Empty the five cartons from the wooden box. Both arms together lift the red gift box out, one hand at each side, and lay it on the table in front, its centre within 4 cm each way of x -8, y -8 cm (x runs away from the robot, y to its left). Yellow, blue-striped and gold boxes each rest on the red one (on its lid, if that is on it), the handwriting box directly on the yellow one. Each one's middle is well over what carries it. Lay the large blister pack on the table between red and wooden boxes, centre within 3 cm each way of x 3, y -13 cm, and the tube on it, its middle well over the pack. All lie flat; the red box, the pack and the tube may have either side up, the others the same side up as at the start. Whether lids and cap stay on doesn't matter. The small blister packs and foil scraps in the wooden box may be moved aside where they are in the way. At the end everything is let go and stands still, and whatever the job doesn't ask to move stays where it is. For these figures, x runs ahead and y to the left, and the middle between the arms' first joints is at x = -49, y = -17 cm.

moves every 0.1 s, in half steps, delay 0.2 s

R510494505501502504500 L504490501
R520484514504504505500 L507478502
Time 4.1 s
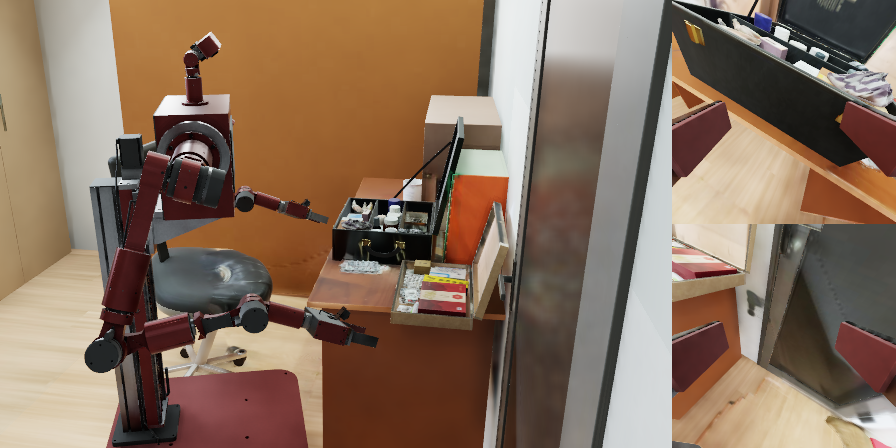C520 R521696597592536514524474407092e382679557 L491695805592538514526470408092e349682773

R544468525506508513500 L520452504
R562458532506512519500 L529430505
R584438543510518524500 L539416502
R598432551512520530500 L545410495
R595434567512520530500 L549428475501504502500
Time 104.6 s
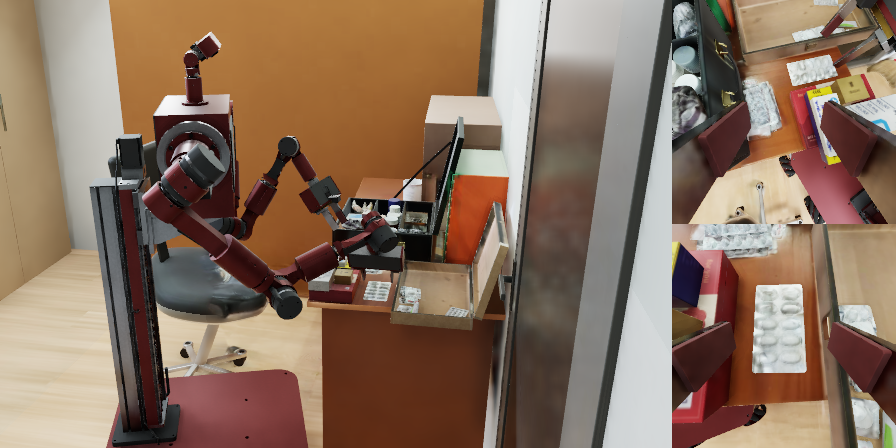C520 R534705703511583554598501479079e466674625 L505679745553581476458500409059e423678737

R589484419465508508500
R594496411461508509500
R582508419465508508500
R568516432470508506500
R544514455480506505500
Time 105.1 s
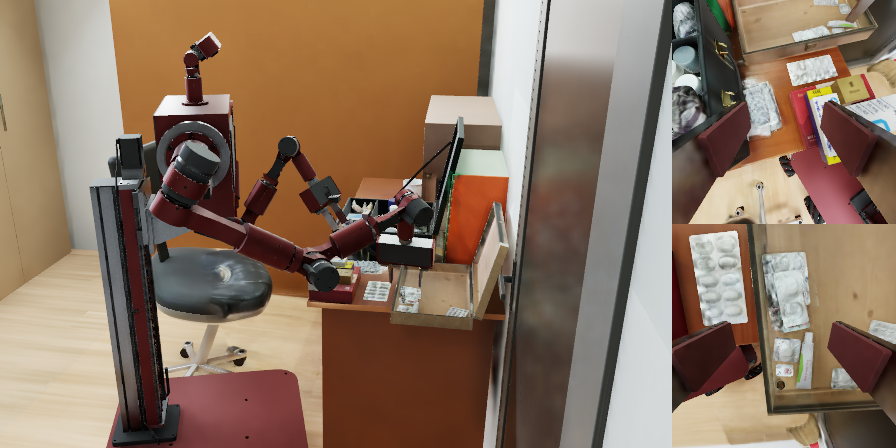C520 R554702683506596526596501472079e487659624 L505679745553581476458500409059e423678737

R527506474488502502500
R511504490
R504500499
hold
hold
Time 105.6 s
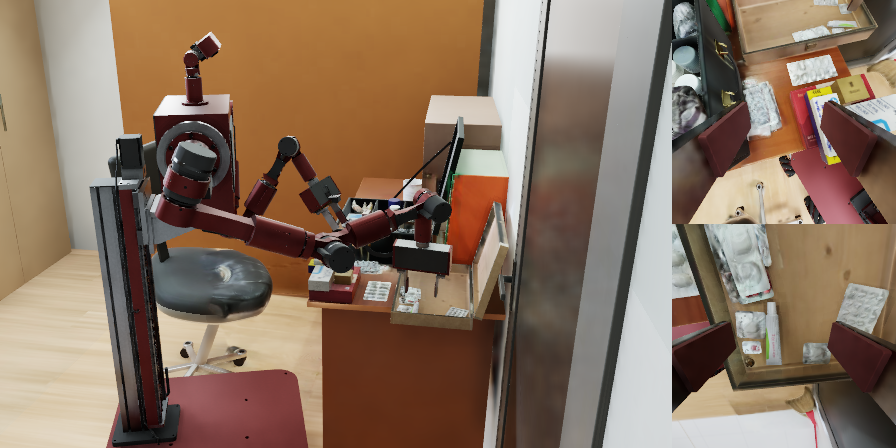C520 R562705674504599512595500469079e495649624 L505679745553581476458500409059e423678737

hold
R501512496500500494460
R501524489499500490460
R497540486495500487476
R499546484494500483489
R498538488496500489500
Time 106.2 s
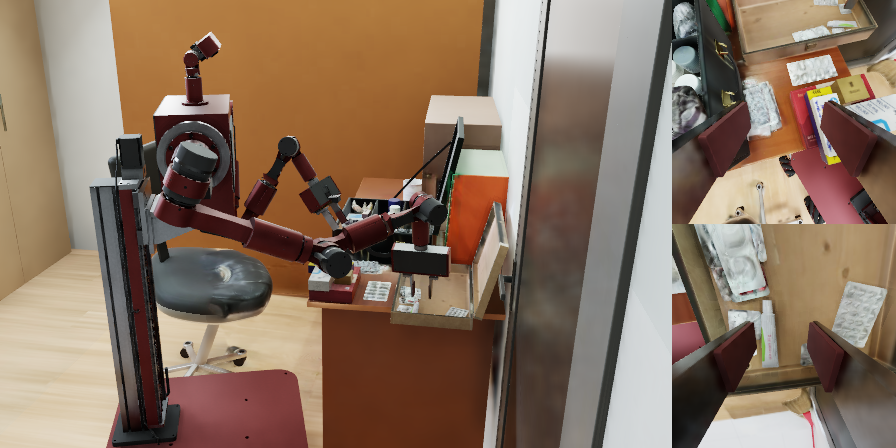C520 R563708673509599511595495469040e493653623 L505679745553581476458500409059e423678737

R498528494
R499520498
R500518500e491502511
R513512502e503490514
R523504505
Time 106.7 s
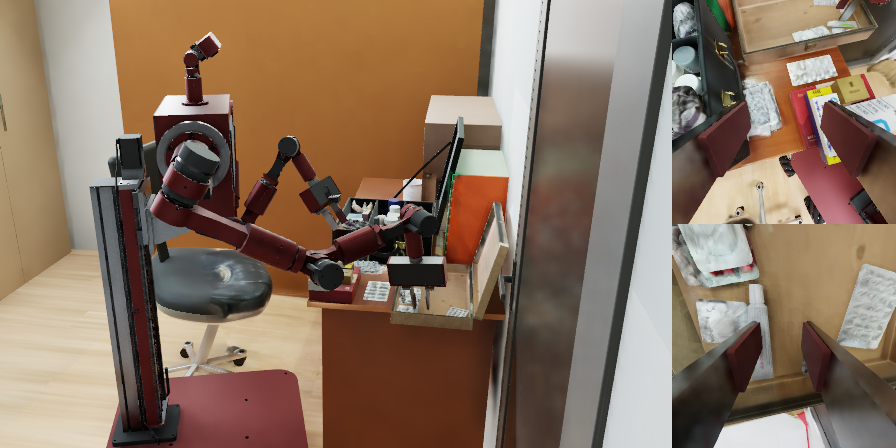C520 R563715671516598509594487470033e489659621 L505679745553581476458500409059e423678737

R527498505
R527500505
R518490504
R506482500
R499482503501500502500
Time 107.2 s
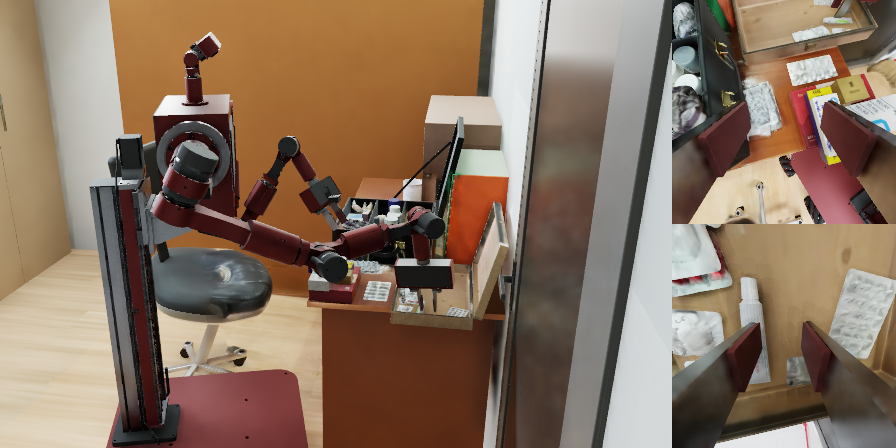C520 R569716672516598509594488469033e491655623 L505679745553581476458500409059e423678737

R495486504
R486490507503500509500
R476496510506500517500e505480515
R480498509505500515500e505482515
R482500508504500511500
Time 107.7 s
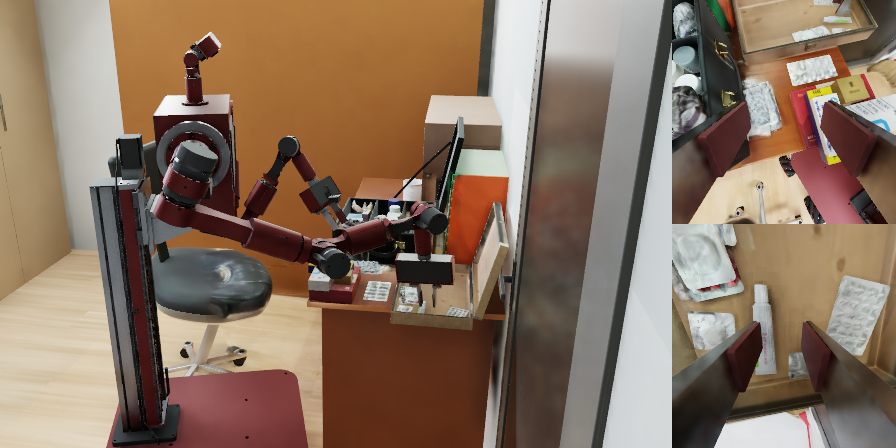C520 R566713673509599511595495469033e493652624 L505679745553581476458500409059e423678737

R491500505502500506500
hold
hold
hold
hold
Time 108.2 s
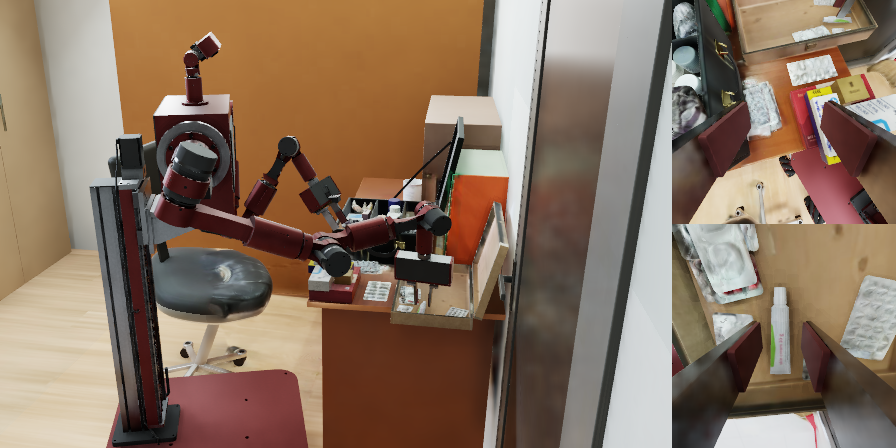C520 R564713674504599513595500469033e494650626 L505679745553581476458500409059e423678737

R498510501
R497522503
R499522504
R499520503
R500516500
R500514500
R500508500
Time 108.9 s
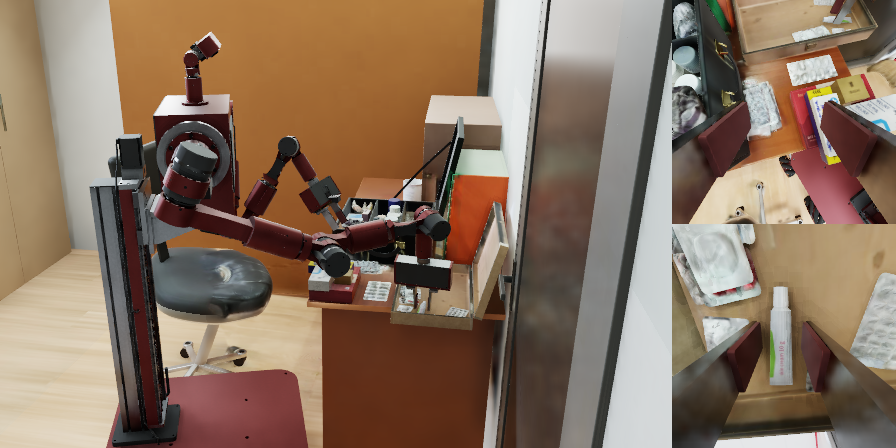C520 R564717675504599513595500469033e493650626 L505679745553581476458500409059e423678737

hold
hold
hold
R500502500500502500480
R500500500500502500480
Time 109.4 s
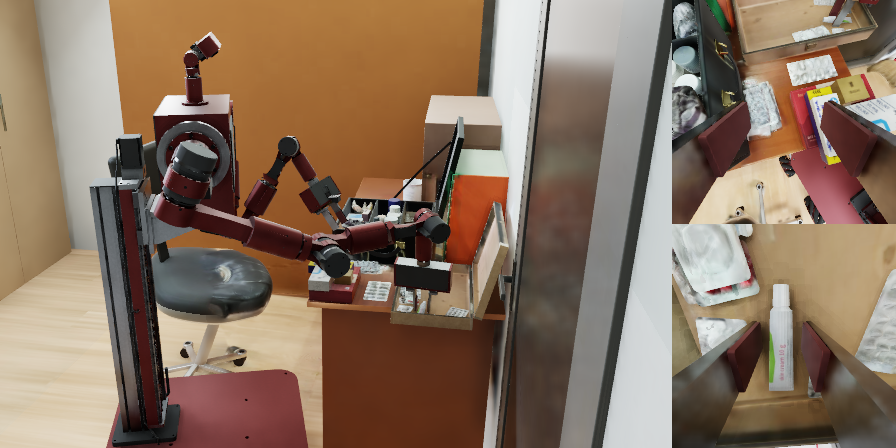C520 R564718675504599513595500469033e493651626 L505679745553581476458500409059e423678737

R500500500500500500493
hold
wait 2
R500490500500500500507
R500478500
R499456503
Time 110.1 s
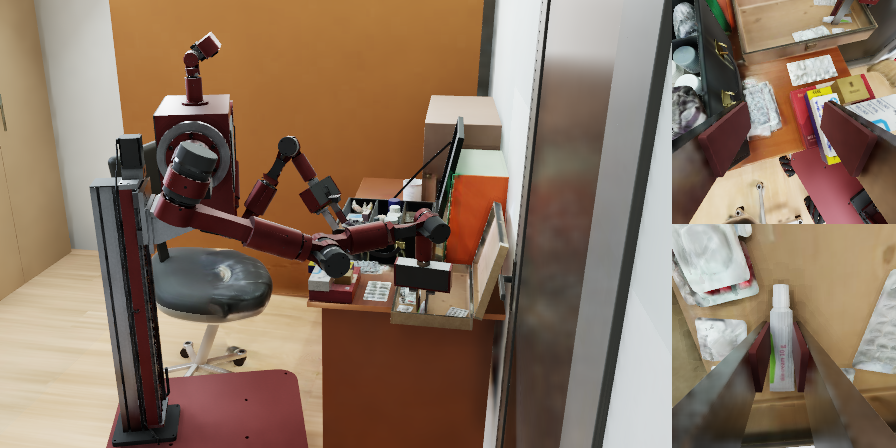C520 R564718675504599513595500469017e493650626 L505679745553581476458500409059e423678737

R499438503
R491444511
R484456520
R467476541500496500500
R455490555500494500500
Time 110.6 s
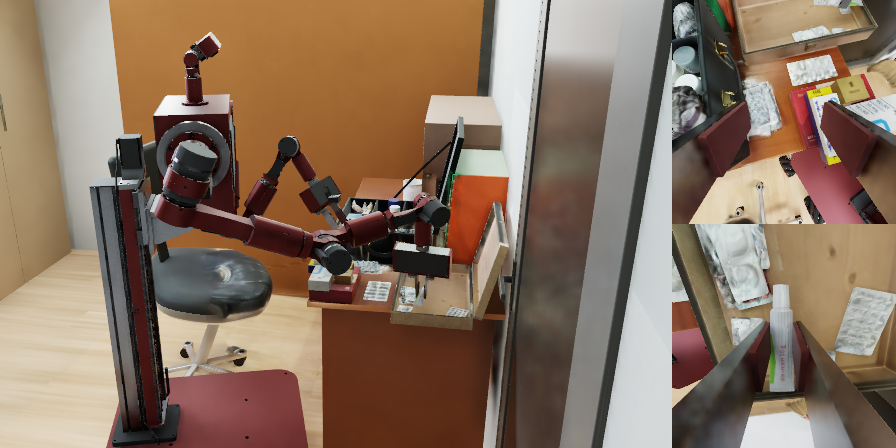C520 R562707677504599513595500469017e493649628 L505679745553581476458500409059e423678737

R439500576500492500500
R429504588500492500500e453506560
R422506592500492500500e448502564
R422506594500490500500
R434508580500490500500
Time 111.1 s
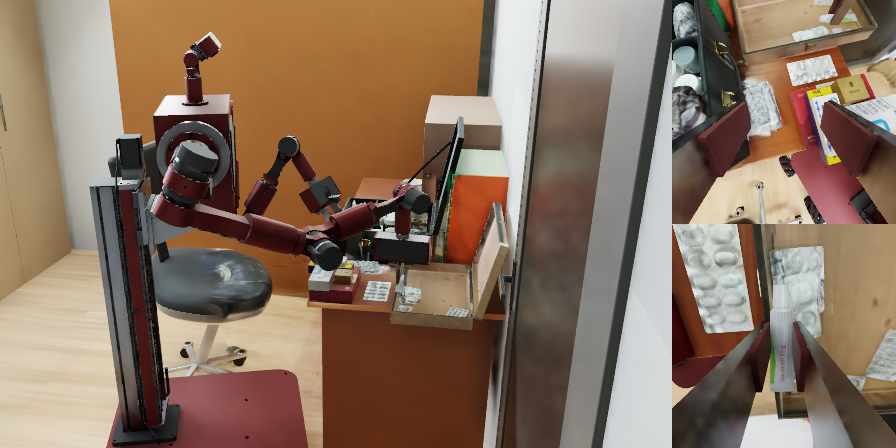C520 R548705694503599513597500474017e486650638 L505679745553581476458500409059e423678737

R445510567500494500500
R464524544
R479534526
R491542510
R497544503
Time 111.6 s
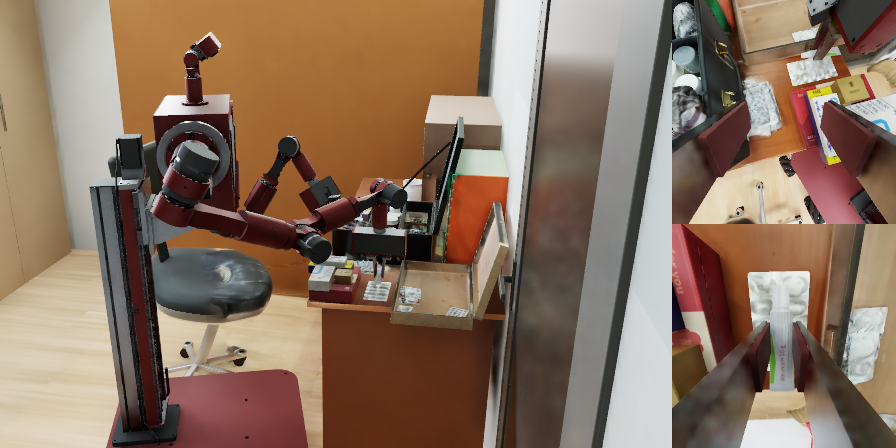C520 R534709711503599513598500479017e477650648 L505679745553581476458500409059e423678737

R500536500
R499524498
R500510500
hold
hold
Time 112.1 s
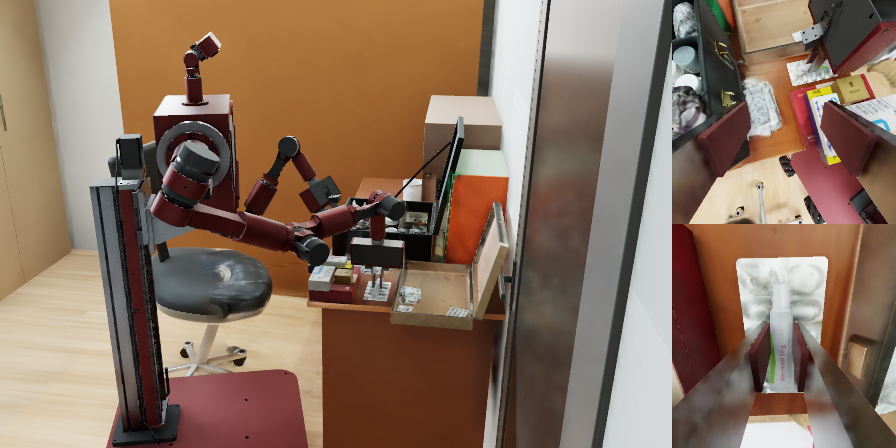C520 R533717712503599513598500479017e476652648 L505679745553581476458500409059e423678737

hold
hold
R500500500500498500514
R500500500500498500514
hold
hold
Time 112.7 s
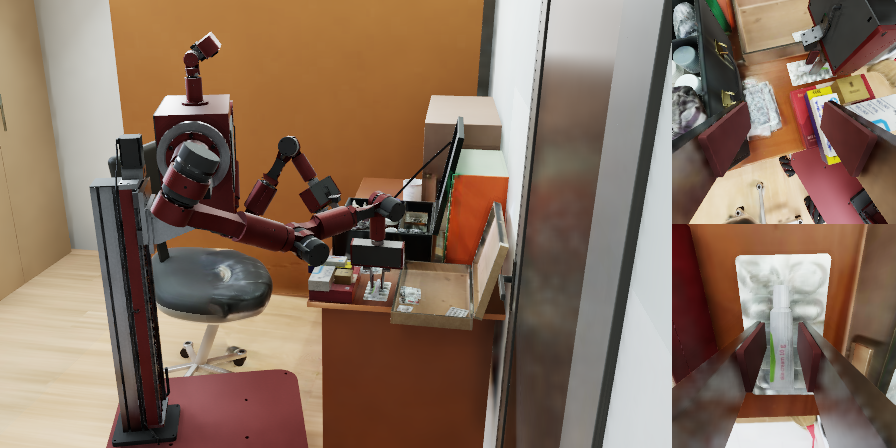C520 R533718712503599513598500480028e476652648 L505679745553581476458500409059e423678737

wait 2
R500488500
R500476500
R501452496
R499434492
R499438471508504499500
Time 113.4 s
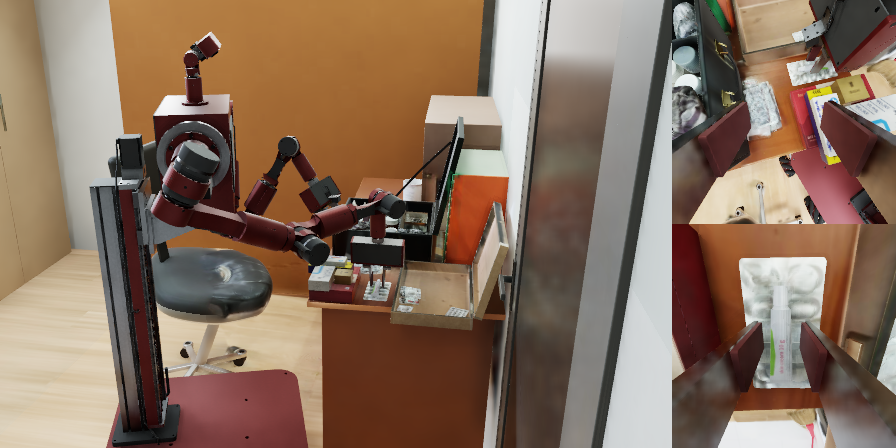C520 R533714711503599513598500480031e476652647 L505679745553581476458500409059e423678737

R500450449518506496500
R497460417523508494500
R495458394529510492500
R494464396527512493500
R494470409523510494500
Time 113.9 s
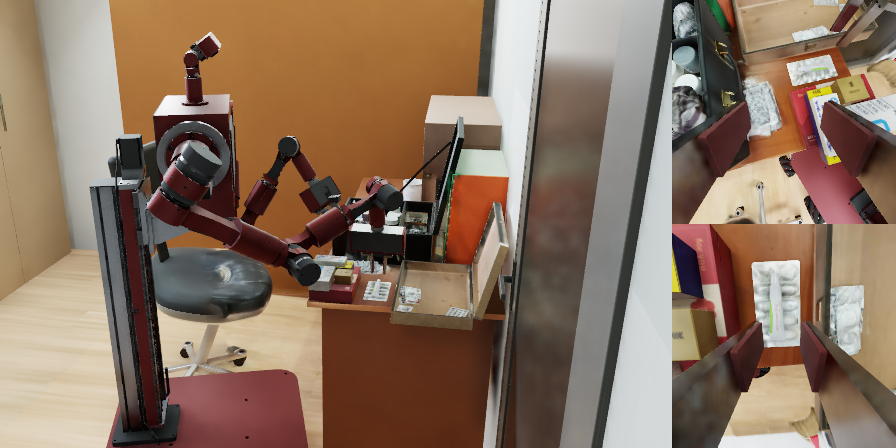C520 R533699699507596527597499476031e472662640 L505679745553581476458500409059e423678737

R496478440516506497500
R500488462510504499500
R499494484
R500500494
hold
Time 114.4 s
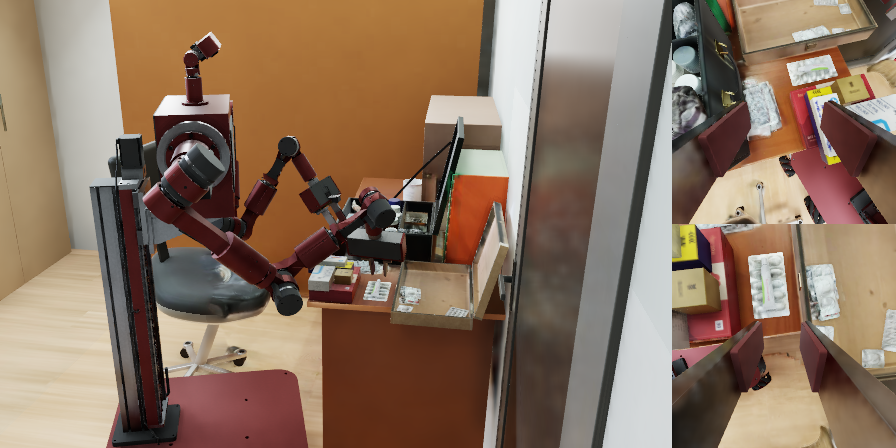C520 R533692681513590541595500469031e465673629 L505679745553581476458500409059e423678737

hold
hold
hold
hold
hold
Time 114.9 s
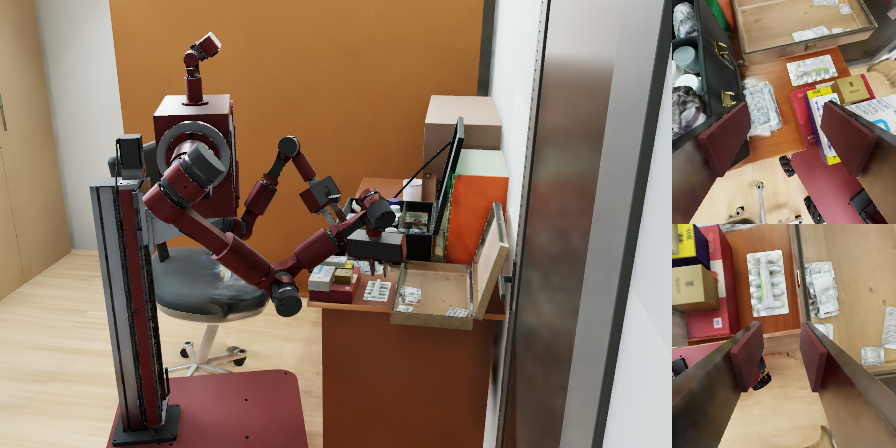C520 R533692681513590541595500469031e465673628 L505679745553581476458500409059e423678737

hold
hold
hold
hold
hold
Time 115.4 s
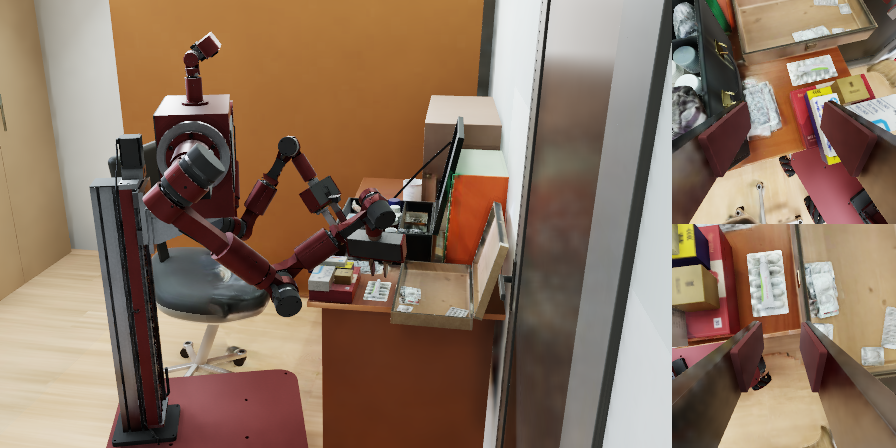C520 R533692681513590541595500469031e465673628 L505679745553581476458500409059e423678737

hold
hold
hold
hold
hold
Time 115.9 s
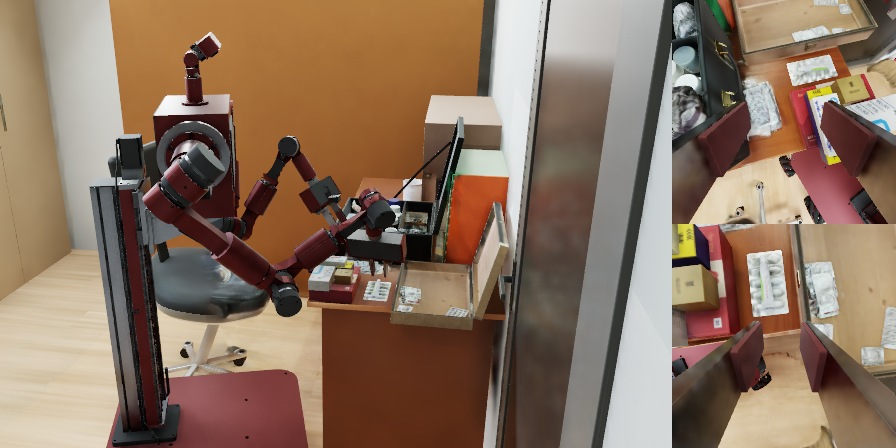C520 R533692681513590541595500469031e465673628 L505679745553581476458500409059e423678737

done
